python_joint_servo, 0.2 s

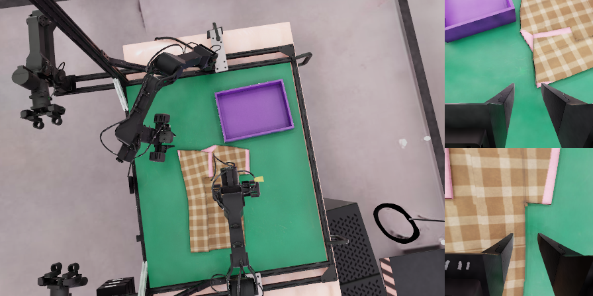R joints -2 110 73 -42 10 -2, 49 -78 46, 19 17 -97, 98 -4 18, 32. L joints -40 126 103 -83 -28 -119, -179 138 100, 52 -11 -85, -25 -97 -4, 36. Camera 5 -56 1214, 0 12 -99, 99 -15 -1
right.servo_j([-0.041, 1.920, 1.272, -0.739, 0.182, -0.028])
right.gripper.move(0.032)
left.servo_j([-0.707, 2.208, 1.790, -1.454, -0.488, -2.080])
left.gripper.move(0.036)

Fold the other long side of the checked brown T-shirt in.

right.servo_j([-0.042, 1.938, 1.253, -0.701, 0.180, -0.036])
